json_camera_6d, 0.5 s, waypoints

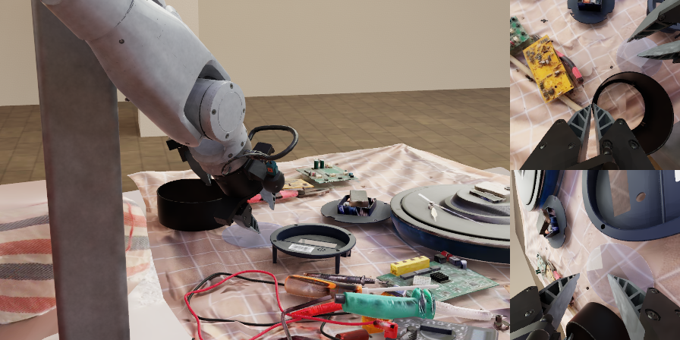R 13 72 1157, 33 63 70, -46 76 -46, 44. L -84 18 1264, 34 91 24, -23 33 -92, 3. Camera 431, 0 -96 -29
{"right": {"position": [0.013, 0.072, 1.157], "rotation": [0.823, 0.171, -0.541, -0.462, 0.756, -0.463], "gripper": 0.044}, "left": {"position": [-0.084, 0.018, 1.264], "rotation": [0.911, -0.259, -0.320, -0.229, 0.327, -0.917], "gripper": 0.003}}

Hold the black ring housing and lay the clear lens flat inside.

{"right": {"position": [-0.047, 0.094, 1.099], "rotation": [0.827, 0.167, -0.538, -0.462, 0.746, -0.479], "gripper": 0.045}, "left": {"position": [-0.084, 0.018, 1.263], "rotation": [0.914, -0.257, -0.314, -0.223, 0.329, -0.918], "gripper": 0.000}}
